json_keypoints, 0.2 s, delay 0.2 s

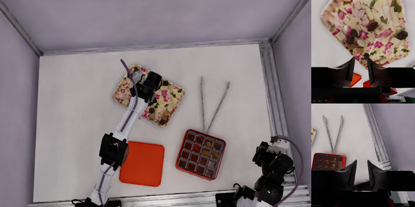R 191 -385 193, 78 -24 -58, -29 -96 0, 37. L 452 80 72, 31 14 -94, 37 -93 -2, 42. Camera 32 60 1455, 29 -2 -96, -7 -100 0
{"right": {"points": [97.3, -356.8, 262.4, 199.4, -357.7, 193.1, 182.5, -412.6, 192.8]}, "left": {"points": [414.9, 62.9, 185.1, 463.2, 51.4, 71.5, 440.5, 109.2, 73.0]}}

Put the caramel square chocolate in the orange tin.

{"right": {"points": [97.1, -357.0, 262.5, 199.3, -357.8, 193.2, 182.2, -413.1, 192.8]}, "left": {"points": [418.3, 62.0, 159.0, 461.9, 53.3, 43.2, 440.0, 111.8, 47.5]}}
